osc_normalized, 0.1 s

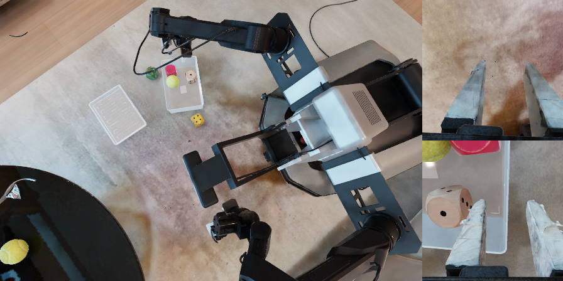R 175 -598 85, 27 5 -96, -26 -96 -12, 35. L 290 132 227, 26 -9 -96, 1 -100 10, 39. Camera 310 30 1159, -8 -18 -98, -91 41 0

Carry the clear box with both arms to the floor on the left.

[0.014, 0.002, -0.029, 0.009, -0.001, 0.005, 0.40, 0.000, 0.000, 0.000, 0.000, 0.000, 0.000, 0.23]
